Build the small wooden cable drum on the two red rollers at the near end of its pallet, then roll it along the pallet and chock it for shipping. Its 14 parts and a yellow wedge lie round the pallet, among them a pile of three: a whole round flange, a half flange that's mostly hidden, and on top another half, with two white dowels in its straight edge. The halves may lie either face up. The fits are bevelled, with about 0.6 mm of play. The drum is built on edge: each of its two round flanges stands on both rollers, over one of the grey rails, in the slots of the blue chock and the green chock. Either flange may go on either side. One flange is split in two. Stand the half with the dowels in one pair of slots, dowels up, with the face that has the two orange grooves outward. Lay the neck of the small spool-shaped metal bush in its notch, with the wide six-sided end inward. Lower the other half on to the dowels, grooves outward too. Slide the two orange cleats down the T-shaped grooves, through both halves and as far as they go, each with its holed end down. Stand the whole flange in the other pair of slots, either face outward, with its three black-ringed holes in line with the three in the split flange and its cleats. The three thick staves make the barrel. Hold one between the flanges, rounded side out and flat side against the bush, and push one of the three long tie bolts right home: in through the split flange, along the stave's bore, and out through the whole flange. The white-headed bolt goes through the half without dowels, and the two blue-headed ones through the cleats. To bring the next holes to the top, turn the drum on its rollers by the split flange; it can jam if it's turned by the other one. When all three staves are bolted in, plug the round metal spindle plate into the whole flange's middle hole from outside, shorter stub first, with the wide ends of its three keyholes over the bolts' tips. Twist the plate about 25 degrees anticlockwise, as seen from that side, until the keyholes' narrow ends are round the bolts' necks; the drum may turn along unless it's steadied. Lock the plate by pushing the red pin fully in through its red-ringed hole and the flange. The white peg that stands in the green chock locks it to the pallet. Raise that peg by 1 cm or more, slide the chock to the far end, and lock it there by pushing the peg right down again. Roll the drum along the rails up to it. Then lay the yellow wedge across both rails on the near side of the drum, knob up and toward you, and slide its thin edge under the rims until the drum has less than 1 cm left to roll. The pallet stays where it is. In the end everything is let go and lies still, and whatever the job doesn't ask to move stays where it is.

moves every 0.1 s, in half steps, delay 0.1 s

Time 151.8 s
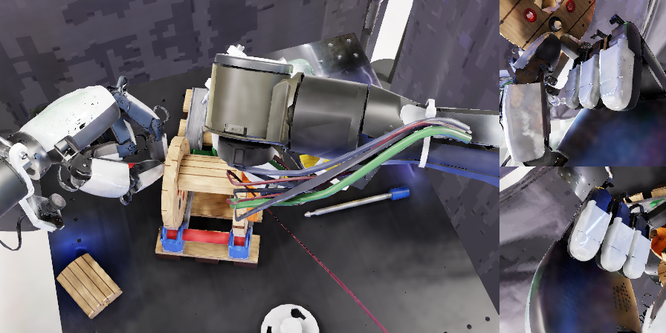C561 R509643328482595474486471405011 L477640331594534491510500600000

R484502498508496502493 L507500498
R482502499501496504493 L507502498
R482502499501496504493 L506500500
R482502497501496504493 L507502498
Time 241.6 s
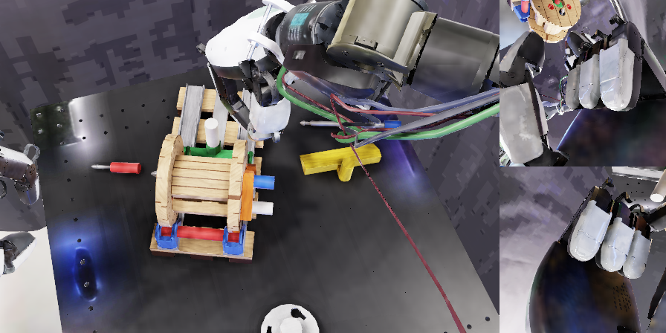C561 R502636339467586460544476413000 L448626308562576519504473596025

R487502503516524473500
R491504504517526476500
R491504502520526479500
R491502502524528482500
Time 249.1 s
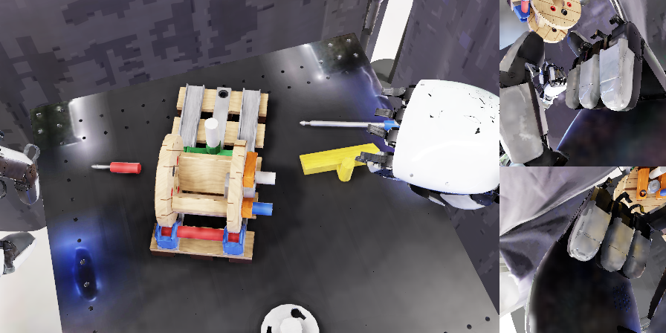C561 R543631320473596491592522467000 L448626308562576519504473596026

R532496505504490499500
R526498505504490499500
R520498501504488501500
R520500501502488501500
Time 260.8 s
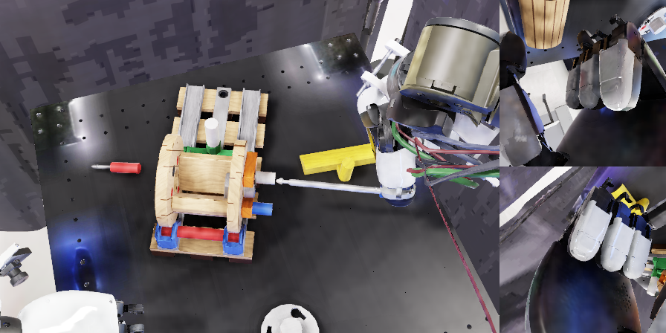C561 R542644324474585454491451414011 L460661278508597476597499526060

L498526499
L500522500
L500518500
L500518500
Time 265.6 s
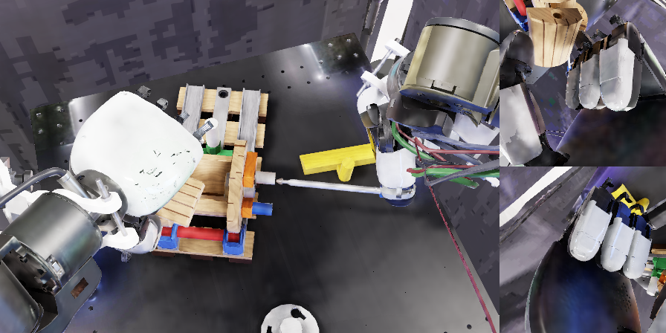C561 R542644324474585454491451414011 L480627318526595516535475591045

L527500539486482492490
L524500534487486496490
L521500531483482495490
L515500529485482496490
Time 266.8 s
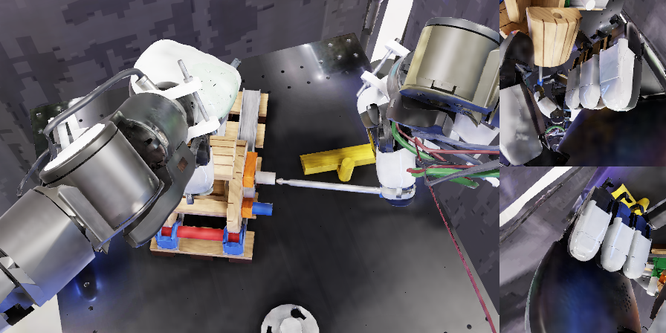C561 R542644324474585454491451414011 L487632329525597499509499600045

L495502505
L497496503
L495494503
L495496503
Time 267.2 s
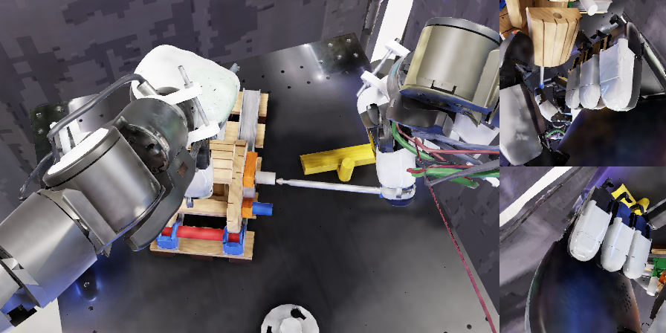C561 R542644324474585454491451414011 L487633329525597498509499600045

L495496503
L495496503
L495496503
L496498501
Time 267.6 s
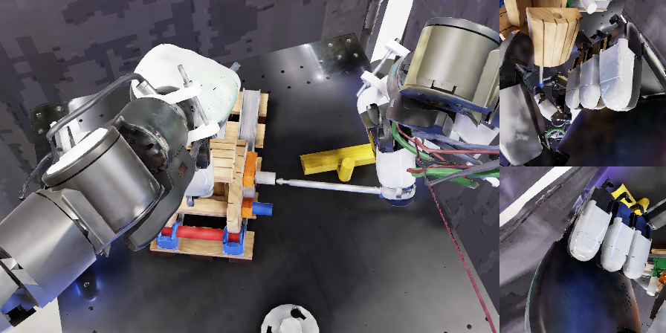C561 R542644324474585454491451414011 L487632329526597499509499600045

hold
hold
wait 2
L499506502501502502490
L497510503
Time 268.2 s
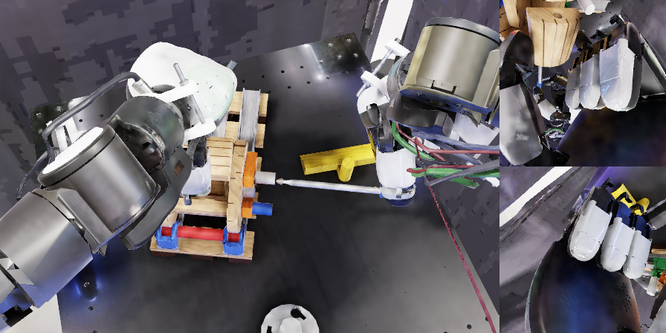C561 R542644324474585454491451414011 L487632329526597500509498600045

L499520502
L500526500
L498528499
L500526500
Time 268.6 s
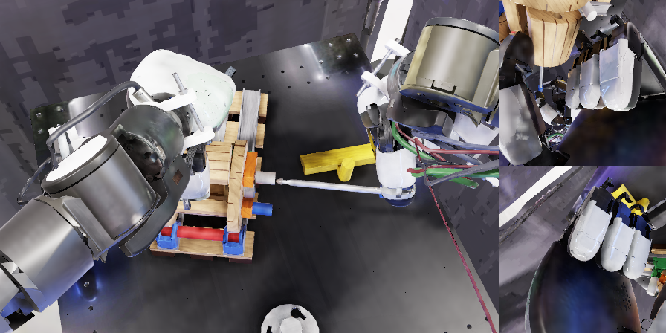C561 R542644324474585454491451414011 L487636329526597500509498600045

L499522502
L499520502
L501518502
L500518500
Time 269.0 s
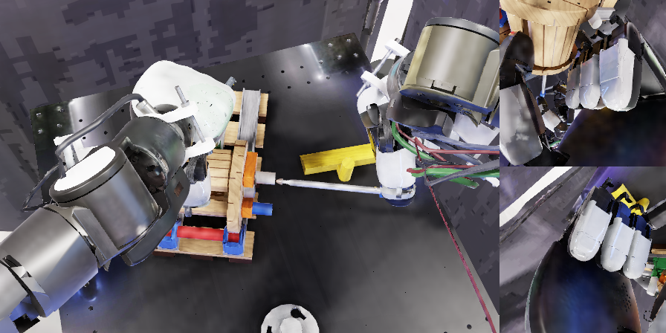C561 R542644324474585454491451414011 L487640330526597500509498600045

L500516500
L500514500
L499508502
L499504502
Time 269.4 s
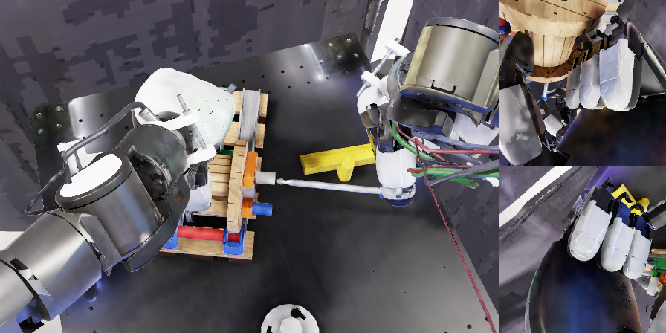C561 R542644324474585454491451414011 L487642330526597500509498600045

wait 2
R494500500
R489500503
R484500504
R485498502
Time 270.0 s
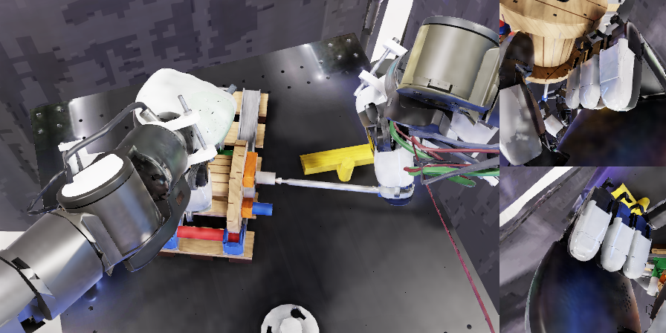C561 R541644324474585454491450414011 L487642330526597500509498600045

R485498500501502498493
R485498502
R484500504
R489500503
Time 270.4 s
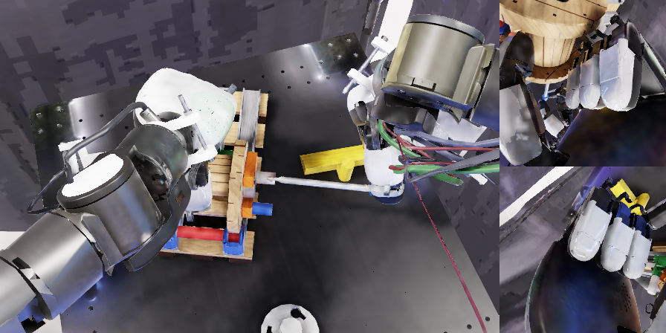C561 R538644325475585454490451414011 L487642330526597500509498600045

R496500501
hold
hold
R493500502500498500493
R486500505
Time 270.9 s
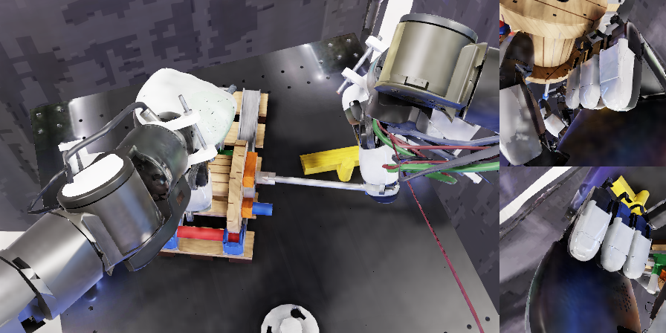C561 R538644325475585454490451414011 L487642330526597500509498600045

R482500503
R479500500
R475500501
R470500502
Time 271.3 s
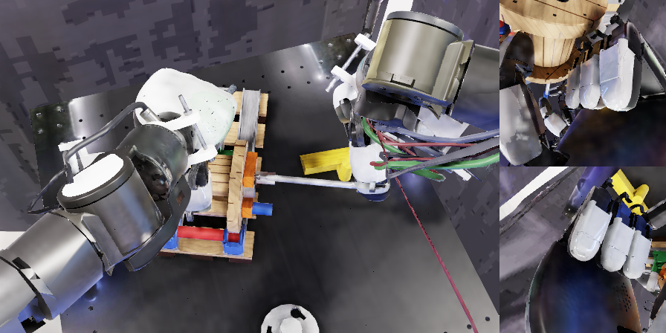C561 R535644325475585454490451414011 L487642330526597500509498600045

R468498502
R471498500
R475500499
R482500499
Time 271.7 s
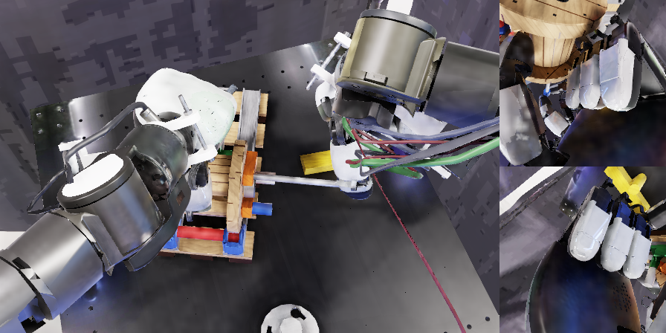C561 R530644326475585454490451414011 L487642330526597500509498600045

R484500500
R481500501
R475500499
R471500500
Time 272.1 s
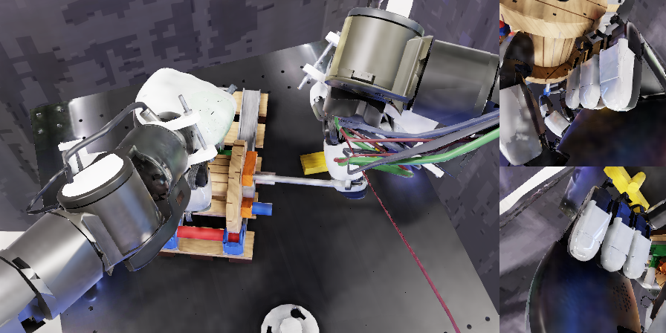C561 R530644326477586454488451414011 L486642330525597500509498600045

R473500501
R473500499502498507493
R488500499
R490500497
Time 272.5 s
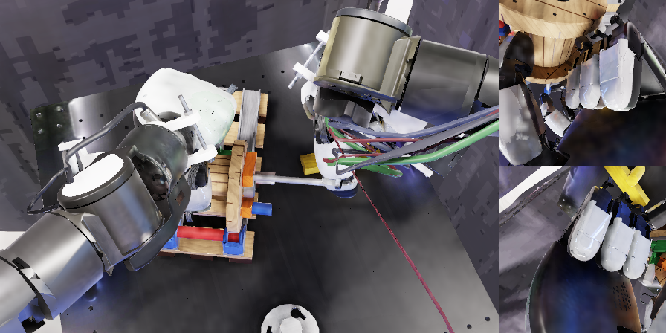C561 R527644326476586455489451413011 L486642330525597500509498600045

R492500498
R492500498
R494500498
R494500498
R494498498
R496500499
R496500499
R496500499
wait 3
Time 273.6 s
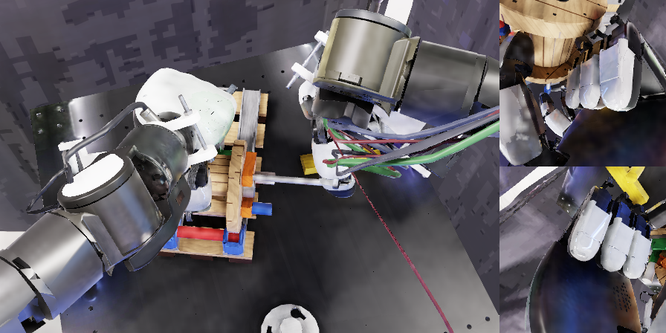C561 R526644326475586455490452413011 L486642330525597500509498600045

hold
hold
R494500500
R485500500
R481500501
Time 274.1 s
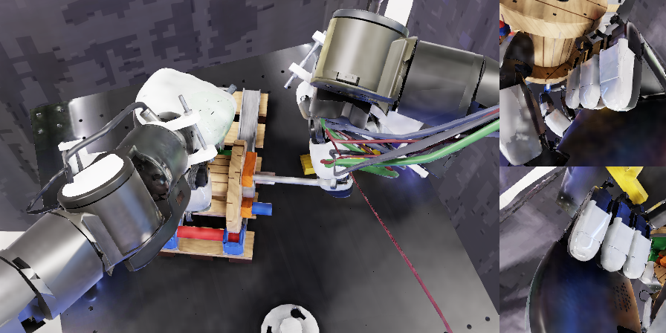C561 R526644326476586455489451413011 L486642330525597500509498600045

R481500501
R477500502
R470500502501496504493
R466500503503496505493
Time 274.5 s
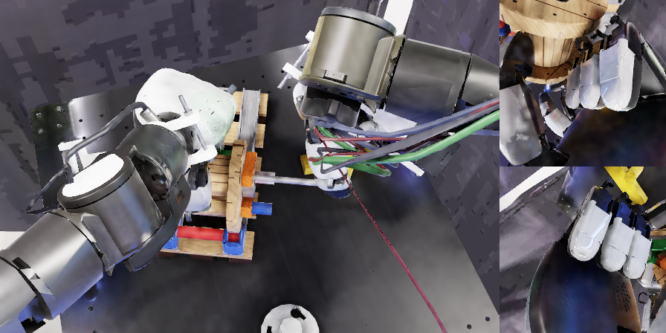C561 R525644326477586454488451414011 L486642330525597500509498600045

R466498501503496505493
R483498502
R493498502
R496500501
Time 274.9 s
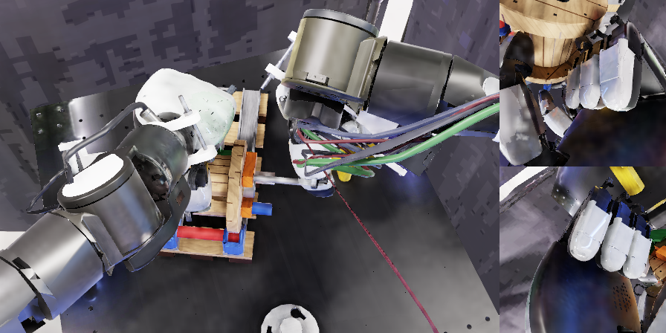C561 R521643326477586455491452413010 L486642330525597500509498600045

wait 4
R491500502
R485500500
R479500500
R477500500
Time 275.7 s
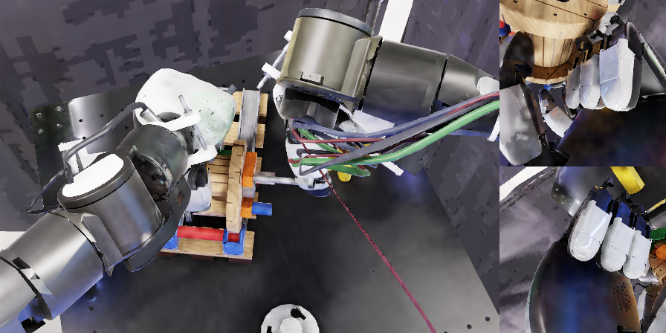C561 R520643327477586455490452413010 L486642330525597500509498600045

R475500499
R479500500
R479500500
R480500499
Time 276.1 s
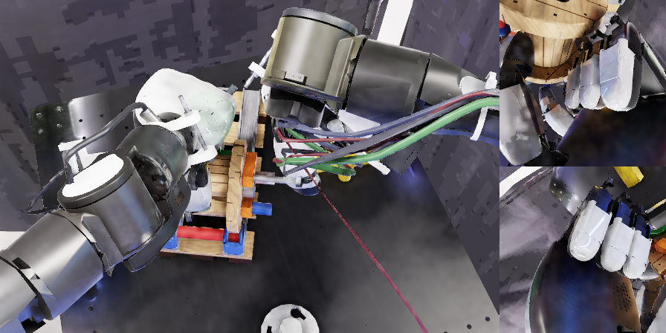C561 R516643327476586455491452413010 L486642330525597500509498600045

R488500499
R492500498
R497500497
hold
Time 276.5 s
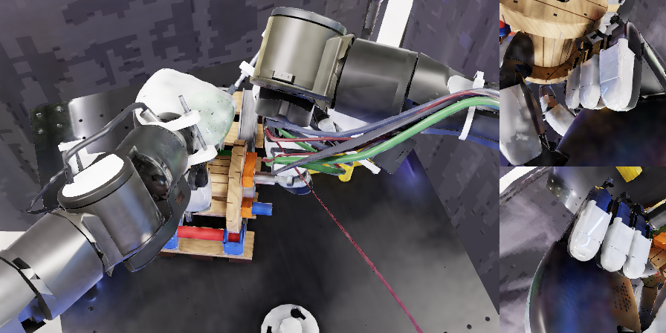C561 R515643327476586455491452413010 L486642330525597500509498600045

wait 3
L500500500499502502518
L500500500500502500518
L502500501500500500515
L500500500500500500509
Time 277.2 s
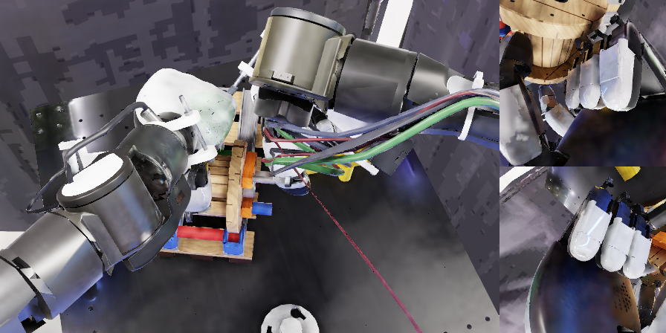C561 R514643327476586455491452413010 L487642330526597500509498600050

L500500500499500502507
L500500500500500500506
L500500500500500500505
L500500500500500500505
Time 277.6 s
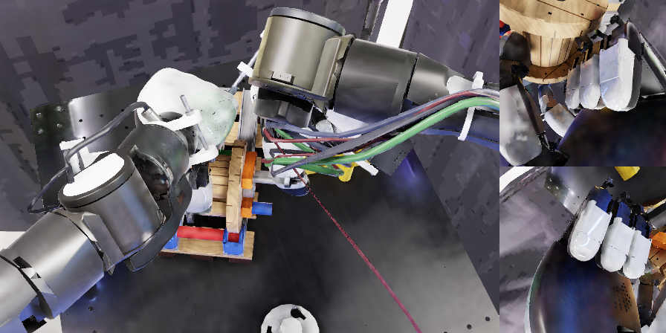C561 R514643327476586455491452413010 L487642330525597500510498600052

L497478497500498500505
L495458496501498498505
L496444499501498496505
L494446498
L495468496
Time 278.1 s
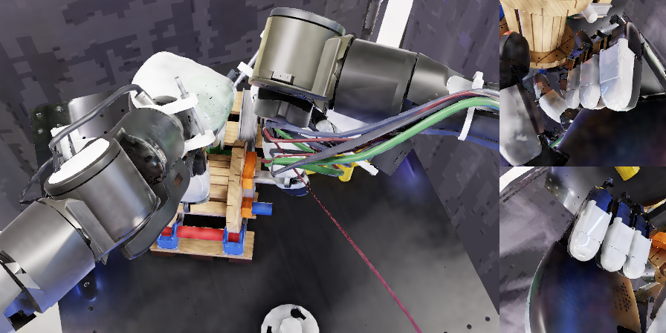C561 R514643327476586455491452413010 L486634330525597500509497600053

L499488498
hold
hold
hold
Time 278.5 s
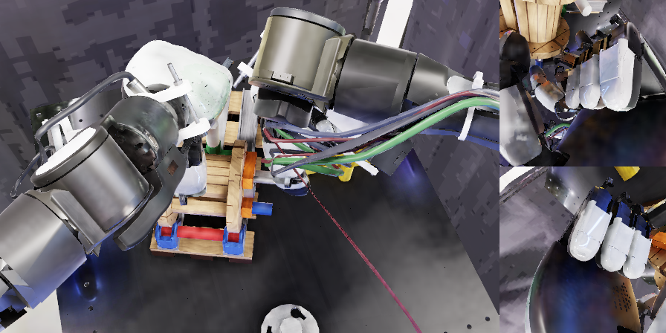C561 R514643327476586455491452413010 L486632330526596501509497600053

L496502501504498487460
L493502504506496471460
L481504503507496467460
L472502503507494467474
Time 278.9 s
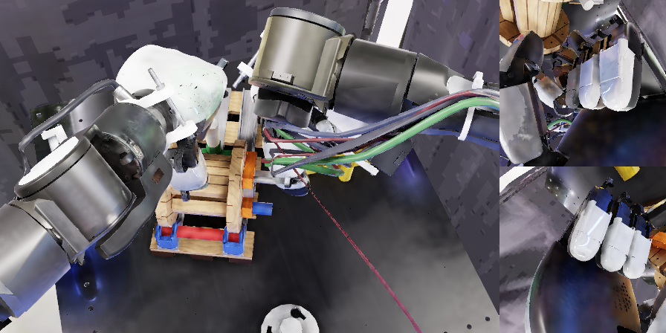C561 R514643327476586455491452413010 L487632330542591503506494600015

L466502503505494466487
L462502504505496466500
L460504503503498466500
L455506504503500468500
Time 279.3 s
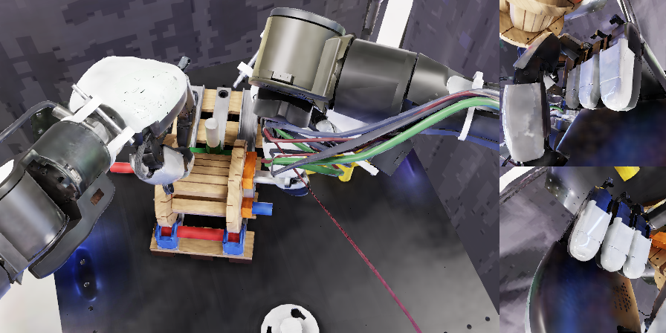C561 R514643327476586455491452413010 L482632330564577506502491600000

L457506505499500466500
L462506504497502464500
L460514503498506468500
L462518504495508467500
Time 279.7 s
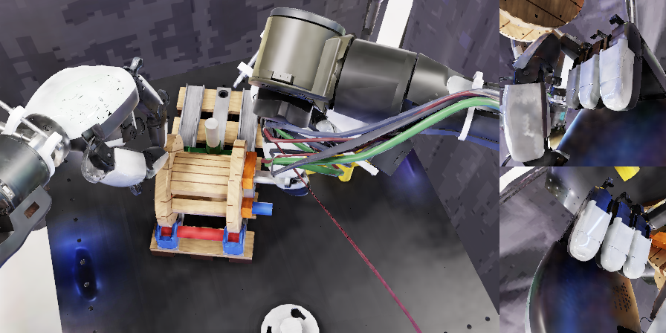C561 R514643327476586455491452413010 L475633331581558504500492600000

L470524504492510469500
L476530504492514471500
L491532502492514477500
L502532501492512483500
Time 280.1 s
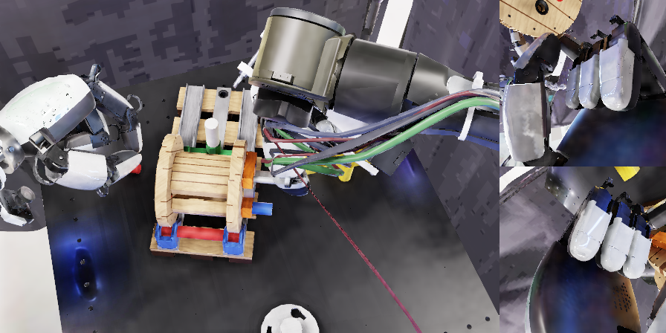C561 R514643327476586455491452413010 L469637332592540496505498600000

L519520499495508488500
L525514499497506495500
L523506498
L519502499
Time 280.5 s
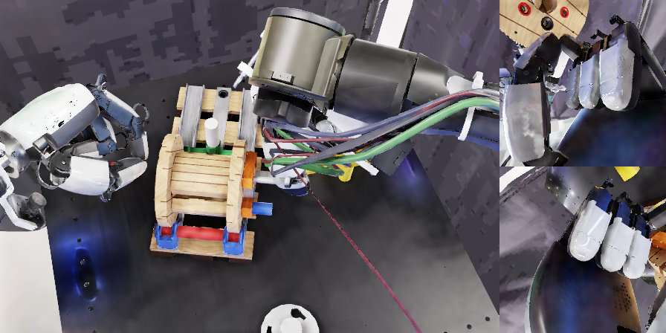C561 R514643327476586455491452413010 L472640331593535492509501600000

L519498499
L519496499
L517496498
L508498500
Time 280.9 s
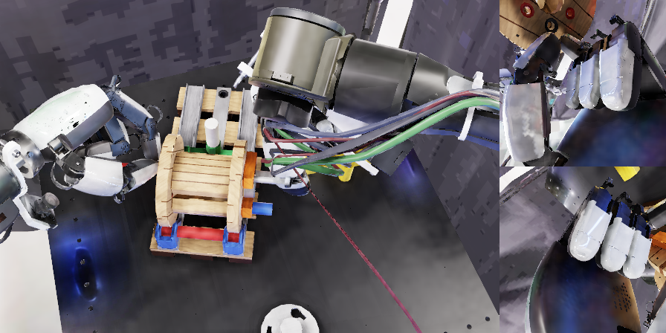C561 R514643327476586455491452413010 L475640331593535491509501600000

L504498499
L504498499
L504498499
L504498499
hold
R489500501
R483500502
R479500500
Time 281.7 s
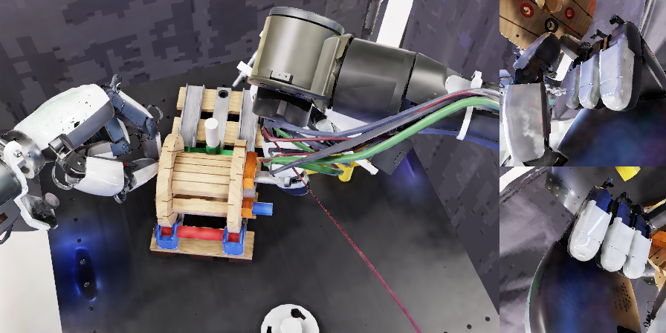C561 R513643327476586455491452413010 L475640331593535492508501600000

R480500499
R480500499
R479500500
R479500500
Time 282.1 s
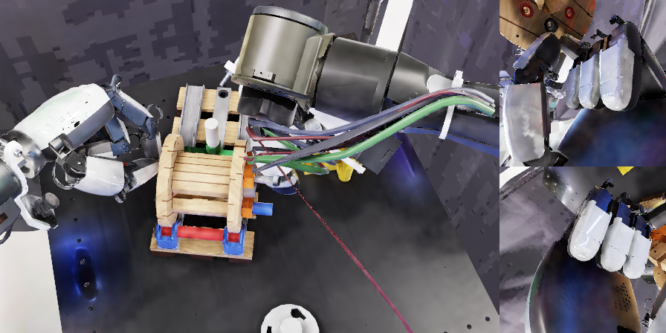C561 R511643327477586455491452413010 L475640331593535492508501600000

R482500499
R490500497
R492500498
R494500498
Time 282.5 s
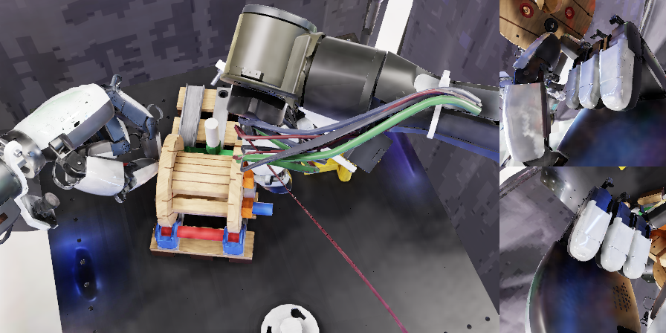C561 R509643327476586455491452413010 L475640331593535492508501600000

R494500498
R494500498
R496500499
R496500499
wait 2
R490502499
R485500500
R484500500
R485502500509500498494 L504500501
R485506500519502497494 L504500499
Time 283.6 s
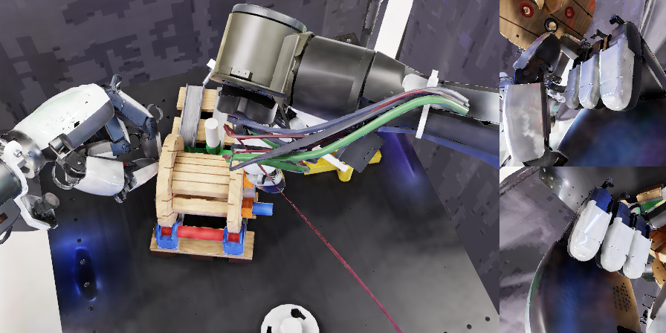C561 R507643328476587457490453412010 L475640331593535492508501600000

R485504500530500496494 L506500500
R484502500534498497494 L509500498
R484504500521496500494 L509500498
R484504500508494502494 L509500498
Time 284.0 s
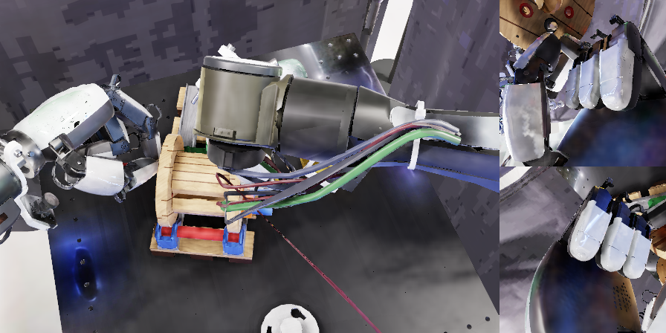C561 R506643328479594473486470406010 L475640331593536493508501600000

R484502500503496505494 L509500498
R485502500503496505494 L509500498
R485504500503496505494 L506500500
R484504500501496504494 L506500500
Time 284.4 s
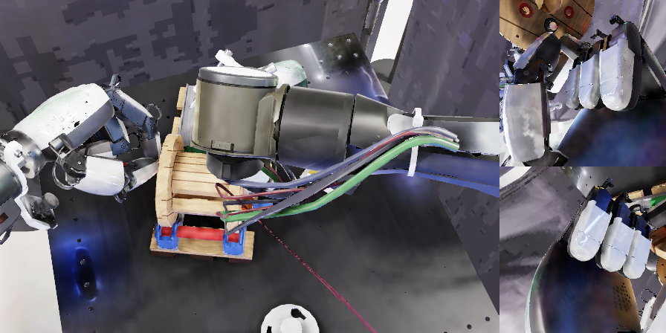C561 R506643328480594473486470405010 L475640331593536493508501600000

R486502498501496504494 L506500500
R485502500501496504494 L506500500
R485502500501496504494 L504500499
R485502500501496504494 L504500499
R485502500500496506494 L504500499
R485502500500496506494 L504500499
R487502501 L504500499
